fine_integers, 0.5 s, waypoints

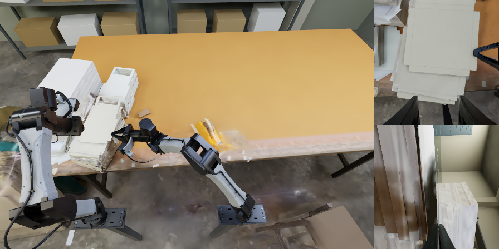R 335 272 158, 9 100 -4, 4 4 100, 1. L 270 359 311, 47 2 -88, 1 -100 -2, 36. Camera -157 -36 947, 57 -4 -82, -3 -100 3
33527,27165,15781,1368,22346,21464,81,27036,35895,31109,-30248,-67,-7561,3624

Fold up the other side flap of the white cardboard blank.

32515,23123,23446,2744,23880,19763,0,27068,35909,31114,-30237,-82,-7585,3600
